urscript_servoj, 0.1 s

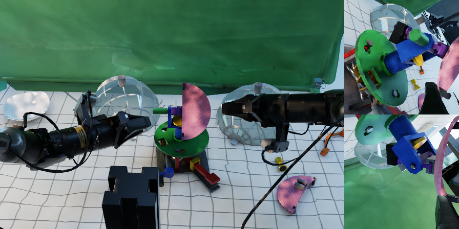R joints -2 101 -66 83 62 101, 407 -121 203, 37 86 -36, -65 52 56, 16. L joints -14 97 -43 53 -50 -91, 385 72 169, 61 -76 -21, -28 -46 84, 32. Camera -228 -36 718, 76 5 -64, 6 -100 0
servoj([-0.0357, 1.7657, -1.1556, 1.4434, 1.0822, 1.7629]) # right
rq_move(214) # right
servoj([-0.2377, 1.6947, -0.7461, 0.9190, -0.8646, -1.5970]) # left
rq_move(174) # left

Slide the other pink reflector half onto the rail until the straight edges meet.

servoj([-0.0413, 1.7616, -1.1534, 1.4285, 1.0894, 1.7794]) # right
rq_move(215) # right
rq_move(172) # left
